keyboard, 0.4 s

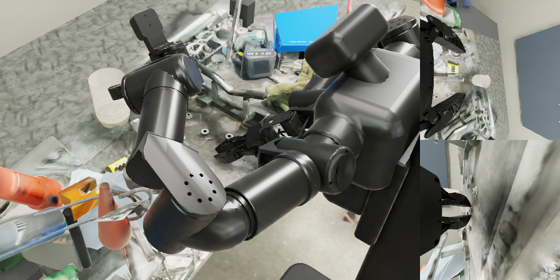R 33 986 950, -82 56 12, -15 0 -99, 24. L -179 646 853, -54 59 60, 74 0 67, 105. Camera 1005, 0 70 72, 100 0 0

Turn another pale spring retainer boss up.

R> a11 r11 s1 q5 l1 x12
